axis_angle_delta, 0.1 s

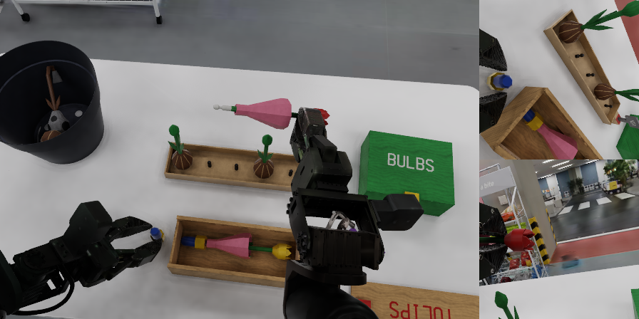R 516 -90 249, 92 17 -35, -37 19 -91, 8. L 353 163 39, 50 -50 -71, -70 -71 0, 30. Camera 151 -25 831, 43 4 -90, 10 -100 0

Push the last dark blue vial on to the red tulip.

right position: 0.0 0.0 0.0; gripper: 0.4
left position: 0.2 -0.2 -0.3; rotation: -0.28 0.84 -0.46 0.2; gripper: 3.1
